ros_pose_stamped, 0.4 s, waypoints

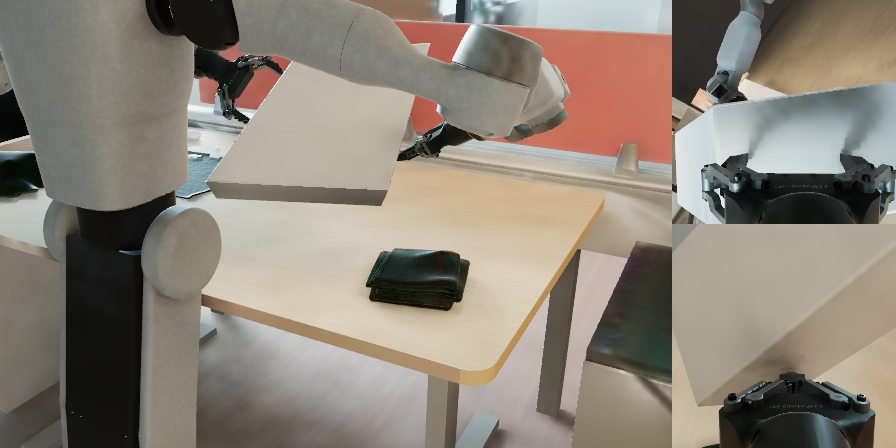R 415 -272 213, 12 85 -50, 99 -5 16, 0. L 344 -47 307, -4 -93 -36, -57 32 -76, 102. Camera -725 -808 594, 80 47 -38, 50 -86 -1
right_pose: {position: {x: 0.4152, y: -0.2720, z: 0.2127}, orientation: {x: -0.599, y: -0.627, z: -0.406, w: 0.289}}
right_gripper: {position: 0.0000}
left_pose: {position: {x: 0.3442, y: -0.0468, z: 0.3068}, orientation: {x: 0.235, y: -0.789, z: 0.536, w: 0.187}}
left_gripper: {position: 0.1018}

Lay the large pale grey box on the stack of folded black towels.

right_pose: {position: {x: 0.3894, y: -0.2995, z: 0.2337}, orientation: {x: -0.620, y: -0.608, z: -0.399, w: 0.295}}
left_pose: {position: {x: 0.3501, y: -0.0849, z: 0.3028}, orientation: {x: 0.284, y: -0.746, z: 0.542, w: 0.265}}
